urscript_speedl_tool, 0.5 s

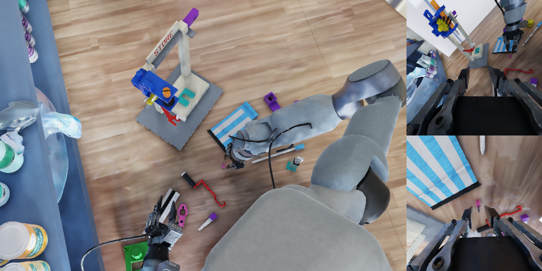R 84 1386 292, -26 96 -7, 24 0 -97, 29. L -106 1163 131, 9 41 91, 79 53 -32, 42. Camera 1433, 0 96 27, 100 0 0

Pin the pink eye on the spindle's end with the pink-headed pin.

speedl(in_tool([0.001, -0.001, 0.032, 0.00, 0.00, 0.00]), a=5) # right
rq_move(183) # right
speedl(in_tool([0.000, 0.000, 0.000, 0.00, 0.00, 0.00]), a=5) # left
rq_move(153) # left
